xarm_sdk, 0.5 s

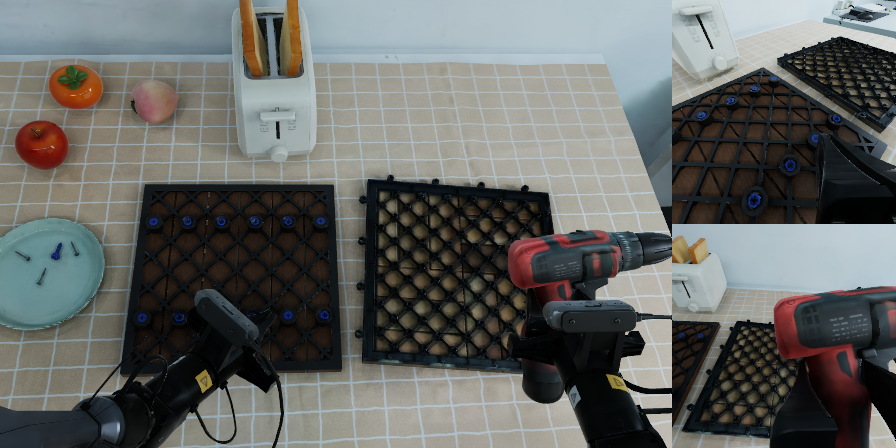R 230 -316 211, 90 -9 -44, -6 -99 9, 50. L 264 38 84, 64 -61 -47, -70 -72 -1, 2. Camera -3 13 863, 47 -9 -88, -7 -100 7
right.set_servo_cartesian([230.0, -315.9, 211.2, 168.8, -63.6, 6.8])
right.set_gripper_position(426)
left.set_servo_cartesian([264.4, 38.2, 84.4, -178.2, -62.1, -45.7])
left.set_gripper_position(13)

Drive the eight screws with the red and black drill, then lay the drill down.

right.set_servo_cartesian([229.9, -386.6, 171.6, 157.0, -35.1, 16.6])
right.set_gripper_position(64)
left.set_gripper_position(6)
